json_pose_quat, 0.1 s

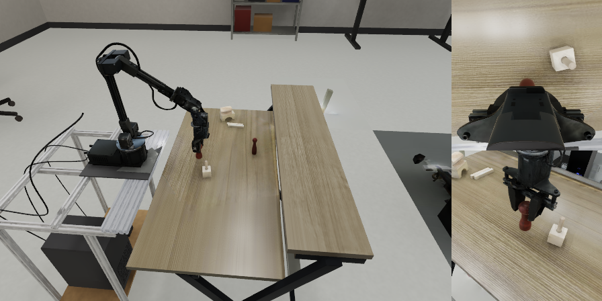R 238 4 79, -2 1 -100, -6 -100 -1, 27. Camera 399 -737 671, -7 77 -63, 100 8 -1
{"arm": {"position": [0.238, 0.004, 0.079], "rotation": [0.004, -0.999, 0.030, 0.010], "gripper": 0.027}}

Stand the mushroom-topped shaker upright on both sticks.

{"arm": {"position": [0.240, 0.005, 0.084], "rotation": [0.000, -1.000, 0.026, 0.003], "gripper": 0.000}}
